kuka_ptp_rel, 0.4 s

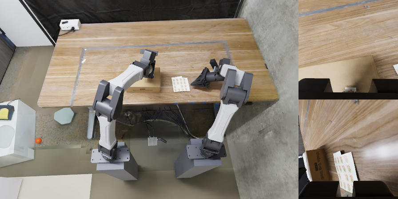R joints -18 121 79 -38 -53 11, 391 -230 45, 35 73 -60, -23 -55 -80, 0. L joints -29 113 87 -25 -11 -12, 438 34 90, 63 -14 -77, -23 -97 -1, 18. Camera -181 31 952, 47 0 -88, -4 -100 -2

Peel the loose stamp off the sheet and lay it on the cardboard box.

R: PTP_REL {A1 -0.13, A2 0.36, A3 -0.13, A4 -0.39, A5 0.35, A6 -0.28}
L: PTP_REL {A1 0.32, A2 0.17, A3 -1.92, A4 2.19, A5 0.16, A6 0.24}
L: GRIP(12.3)
